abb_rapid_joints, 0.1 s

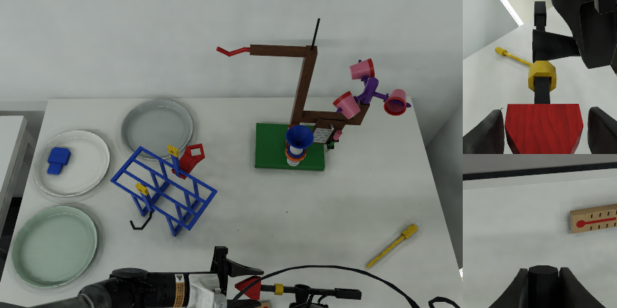R joints 74 66 -38 -15 57 -96, 106 -119 117, 27 9 -96, 5 99 11, 16. L joints -44 87 -25 56 -50 0, 150 -35 142, 9 -94 -34, -87 9 -49, 48. Camera -12 5 912, 50 0 -87, 0 -100 0
T_ROB_R: MoveAbsJ [73.9,66.4,-38.1,-14.9,56.9,-95.8], vmax, fine, tool0;
T_ROB_R: g_MoveTo 15.6;
T_ROB_L: MoveAbsJ [-44.3,86.8,-25.1,56.3,-50.0,0.4], vmax, fine, tool0;
T_ROB_L: g_MoveTo 48.5;

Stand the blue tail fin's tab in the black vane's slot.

T_ROB_R: MoveAbsJ [73.8,67.0,-38.2,-14.7,57.4,-95.6], vmax, fine, tool0;
T_ROB_R: g_MoveTo 0.8;
T_ROB_L: MoveAbsJ [-42.0,84.3,-23.2,59.2,-51.1,-1.1], vmax, fine, tool0;
